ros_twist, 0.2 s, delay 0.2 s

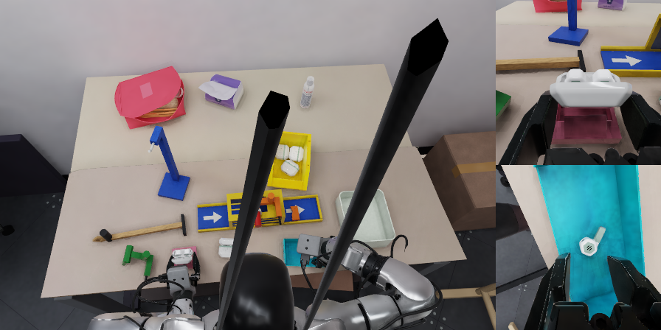R 208 -185 27, 18 18 -97, 95 -27 13, 33. L 214 177 50, 97 6 -22, 7 -100 1, 53. Camera -49 21 1004, 49 -3 -87, -5 -100 1

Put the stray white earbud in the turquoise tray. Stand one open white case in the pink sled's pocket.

right_twist: {linear: {x: 0.069, y: -0.009, z: 0.057}, angular: {x: 0.08, y: -0.15, z: -0.32}}
right_gripper: {position: 0.034}
left_twist: {linear: {x: 0.001, y: 0.001, z: -0.025}, angular: {x: 0.00, y: -0.01, z: 0.00}}
left_gripper: {position: 0.042}
